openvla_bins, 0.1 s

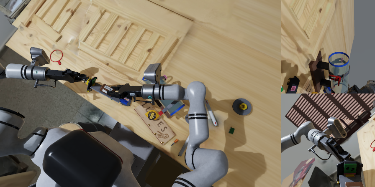R -115 -12 592, -94 -3 33, 30 -52 80, 30. L -242 -67 606, 98 8 20, 21 -32 -92, 15. Camera 763, -10 -20 -97

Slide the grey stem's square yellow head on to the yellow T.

128 128 128 128 128 128 0 127 128 128 128 128 128 0
